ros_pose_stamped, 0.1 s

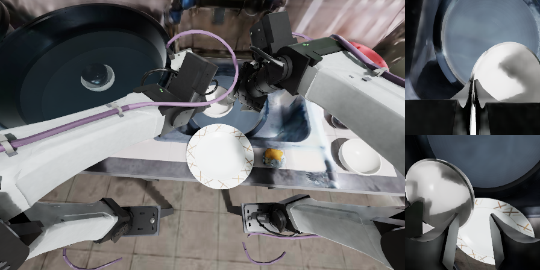R 318 -113 339, 45 12 -88, -34 -89 -30, 41. L 345 4 316, 75 -11 -65, 9 -96 27, 2. Camera 42 4 752, 39 -2 -92, -2 -100 2
right_pose: {position: {x: 0.3183, y: -0.1133, z: 0.3385}, orientation: {x: -0.949, y: 0.205, z: -0.214, w: 0.109}}
right_gripper: {position: 0.0413}
left_pose: {position: {x: 0.3450, y: 0.0039, z: 0.3156}, orientation: {x: 0.904, y: 0.097, z: 0.404, w: 0.106}}
left_gripper: {position: 0.0019}

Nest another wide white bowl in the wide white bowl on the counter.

right_pose: {position: {x: 0.3248, y: -0.1058, z: 0.3285}, orientation: {x: -0.948, y: 0.205, z: -0.210, w: 0.127}}
right_gripper: {position: 0.0415}
left_pose: {position: {x: 0.3450, y: 0.0038, z: 0.3157}, orientation: {x: 0.904, y: 0.097, z: 0.404, w: 0.106}}
left_gripper: {position: 0.0000}
